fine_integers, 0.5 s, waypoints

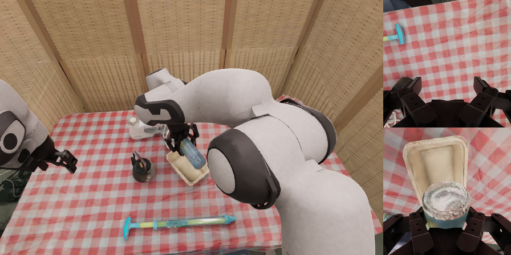R 521 -11 128, -33 -32 -89, 59 -81 7, 50. L 360 383 252, 0 0 -100, 10 100 0, 85. Camera 39 -28 834, 65 0 -76, 1 -100 0
52100,-1076,12811,27303,8585,-6236,4951,35981,38251,25217,1530,31364,-65,8497

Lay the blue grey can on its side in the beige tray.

52711,359,13543,27143,9611,-7317,943,35984,38264,25201,1531,31363,-63,8459
